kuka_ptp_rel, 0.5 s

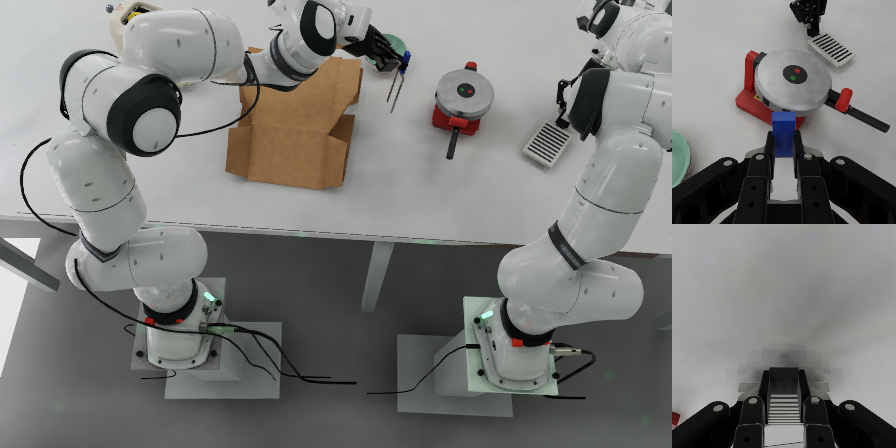R joints -8 32 -14 -93 14 91 9, 515 -542 27, -44 30 -84, -57 -82 0, 24. L joints 7 16 -52 -112 -51 150 75, 525 -90 199, 9 -78 -62, -96 -24 16, 18. Camera -313 19 1129, 41 2 -91, 6 -100 1

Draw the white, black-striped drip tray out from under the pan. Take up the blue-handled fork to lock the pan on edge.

R: PTP_REL {A1 0.06, A2 0.48, A3 -0.08, A4 -0.23, A5 0.29, A6 0.60, A7 -0.13}
R: GRIP(0.1)
L: PTP_REL {A1 5.12, A2 5.58, A3 -4.75, A4 2.31, A5 -5.35, A6 -1.22, A7 15.19}
L: GRIP(0.0)
